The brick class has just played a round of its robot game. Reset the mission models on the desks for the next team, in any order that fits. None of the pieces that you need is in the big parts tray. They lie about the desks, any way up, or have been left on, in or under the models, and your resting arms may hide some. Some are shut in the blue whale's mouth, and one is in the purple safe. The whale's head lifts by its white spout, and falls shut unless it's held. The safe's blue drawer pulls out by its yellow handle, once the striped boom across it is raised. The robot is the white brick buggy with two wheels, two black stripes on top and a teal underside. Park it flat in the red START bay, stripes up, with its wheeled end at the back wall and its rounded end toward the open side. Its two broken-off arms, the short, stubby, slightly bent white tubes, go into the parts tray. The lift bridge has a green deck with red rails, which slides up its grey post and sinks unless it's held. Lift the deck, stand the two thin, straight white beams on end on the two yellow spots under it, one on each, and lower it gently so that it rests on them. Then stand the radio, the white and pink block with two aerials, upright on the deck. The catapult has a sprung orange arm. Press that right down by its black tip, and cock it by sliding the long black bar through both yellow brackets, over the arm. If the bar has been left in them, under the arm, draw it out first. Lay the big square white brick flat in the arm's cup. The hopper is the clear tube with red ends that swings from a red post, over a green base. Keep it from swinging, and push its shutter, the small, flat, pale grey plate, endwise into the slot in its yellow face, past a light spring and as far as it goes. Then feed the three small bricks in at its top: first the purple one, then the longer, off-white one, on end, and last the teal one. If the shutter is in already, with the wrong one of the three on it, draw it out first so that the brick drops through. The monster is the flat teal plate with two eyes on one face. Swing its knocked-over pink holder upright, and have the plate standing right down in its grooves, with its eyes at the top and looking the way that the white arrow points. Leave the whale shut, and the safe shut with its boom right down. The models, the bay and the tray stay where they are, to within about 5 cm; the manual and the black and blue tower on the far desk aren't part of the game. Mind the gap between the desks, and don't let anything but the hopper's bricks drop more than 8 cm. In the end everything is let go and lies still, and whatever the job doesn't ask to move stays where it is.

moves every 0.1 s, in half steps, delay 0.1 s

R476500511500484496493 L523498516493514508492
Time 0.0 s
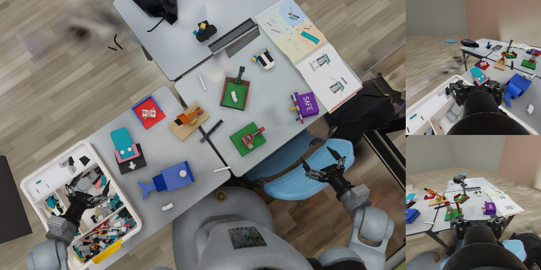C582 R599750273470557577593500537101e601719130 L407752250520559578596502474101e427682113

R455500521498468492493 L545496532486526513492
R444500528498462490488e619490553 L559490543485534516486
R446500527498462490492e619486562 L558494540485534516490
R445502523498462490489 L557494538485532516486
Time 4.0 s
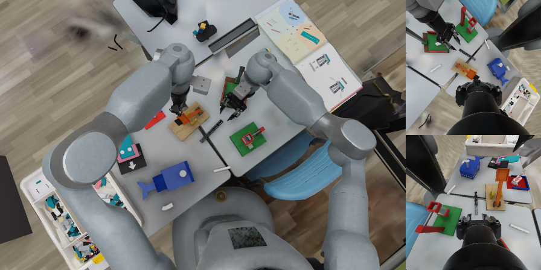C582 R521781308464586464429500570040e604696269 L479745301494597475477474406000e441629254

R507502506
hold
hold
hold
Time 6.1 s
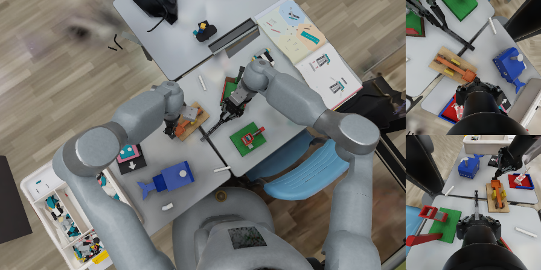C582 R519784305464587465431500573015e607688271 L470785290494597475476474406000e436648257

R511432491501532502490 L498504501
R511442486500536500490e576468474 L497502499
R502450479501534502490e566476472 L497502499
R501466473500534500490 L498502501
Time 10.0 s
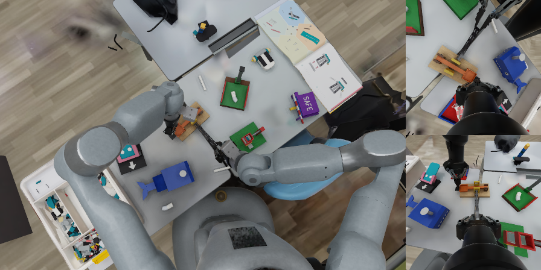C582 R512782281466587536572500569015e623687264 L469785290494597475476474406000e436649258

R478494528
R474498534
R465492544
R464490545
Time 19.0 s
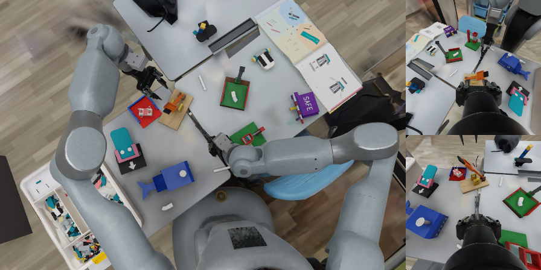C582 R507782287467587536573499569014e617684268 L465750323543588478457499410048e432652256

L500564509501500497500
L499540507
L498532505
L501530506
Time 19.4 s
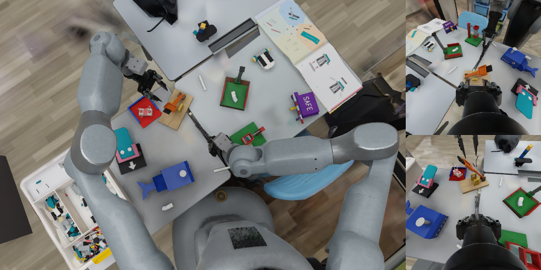C582 R507782287467587536573499569015e617684268 L464761325544587479457500410048e435661258

L503534501
L502526504
L500520504
L499518503
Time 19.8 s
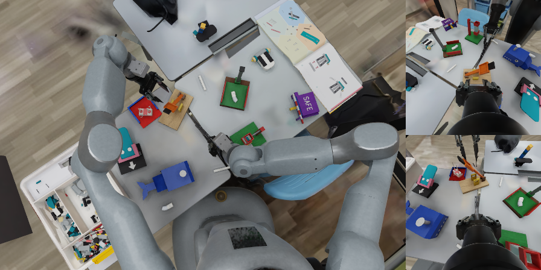C582 R507782287467587536573499569015e617684268 L464767325544587479457500410048e437665259

L501514502
L503512501
L501510502
L501512502
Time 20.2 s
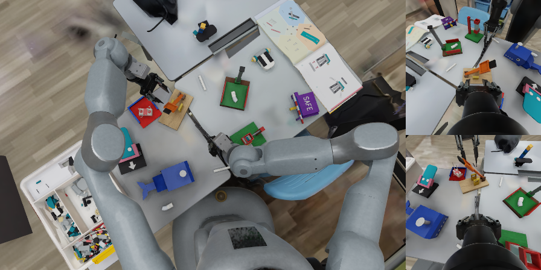C582 R507782287467587536573499569015e617684268 L464770325545587479457500410048e437668260

L501512502
L501506502
hold
hold
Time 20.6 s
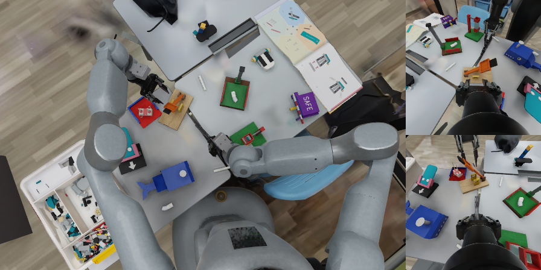C582 R507782287467587536573499569015e617684268 L464772325544587479457500410048e438669260

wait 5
L513524494
L526546490
L527554483
L522544486
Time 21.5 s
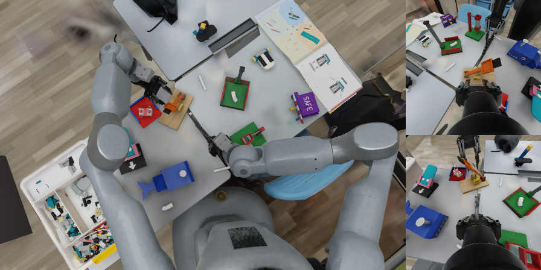C582 R507782287467587536573499569015e617684268 L467777325545587479457501410048e439671260

L509522491
L502508495
L497502499500500500460e503508501
L496500502500500500460
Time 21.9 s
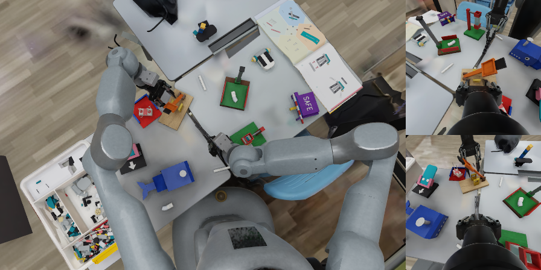C582 R507782287467587536573499569015e617684268 L470781323545587479457501410042e440673260

L496500500500500500464
L497500503500500500471
L497500503500500500471
L497500503501500502470
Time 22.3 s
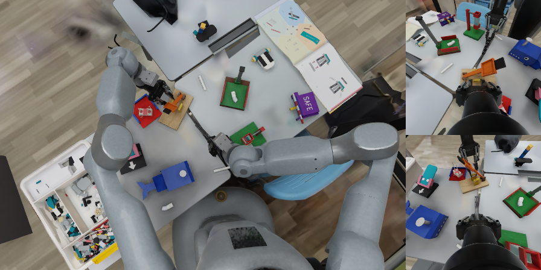C582 R507782287467587536573499569015e617684268 L469781323545587478456500410030e440674260

hold
hold
L502498499500502500490
L507494497500504500490
L518494487500512500490
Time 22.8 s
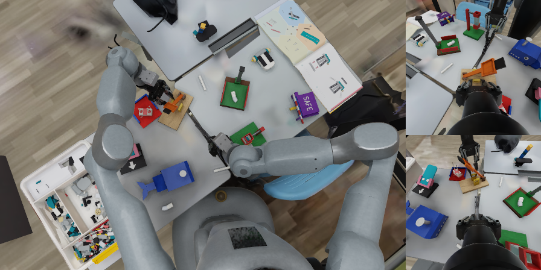C582 R507782287467587536573499569015e617684268 L469781323545587478456500410030e441674260

L528496480500518500490
L534496478500520500490
L536496477499520498490
L536496477499520498490
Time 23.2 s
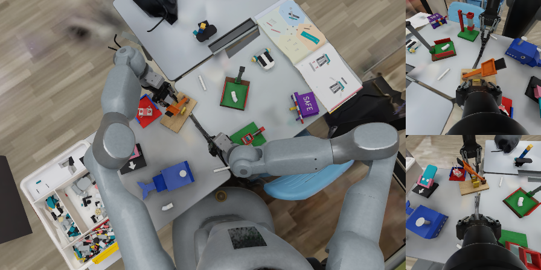C582 R507782287467587536573499569015e617684268 L474781319541587473446500416030e442672261

L534496478499518498490
L534496478499518498490
L531496481499516498490
L524498485499512498490e497500499
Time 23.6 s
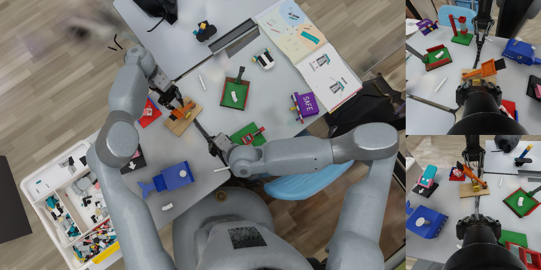C582 R507782287467587536573499569015e617684268 L479781315538587468436500423030e444670262

L519498489502510499490e495502498
L521496488501508497490
L520496486499508498490
L517498488499508498490
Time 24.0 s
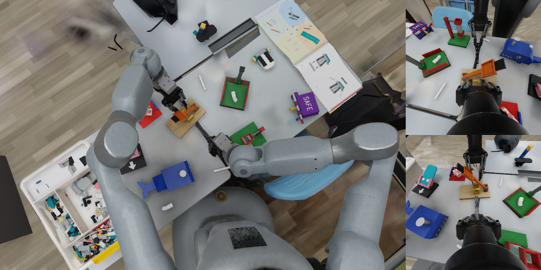C582 R507782287467587536573499569015e617684268 L482781313536587466431500427030e444670262

L517498490499508498490
L516500492499508498490
L516502491499508498490
L511502495
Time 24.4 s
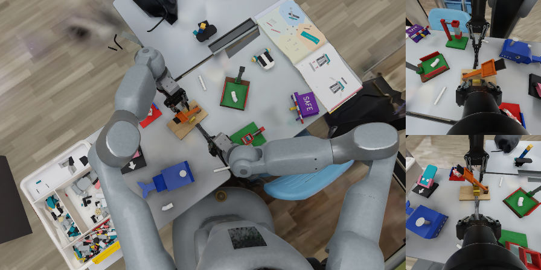C582 R507782287467587536573499569015e617684268 L484781312534587465428500430030e444670263

L508502494e495510498
L508502494e494510496
L508502494
L508502494
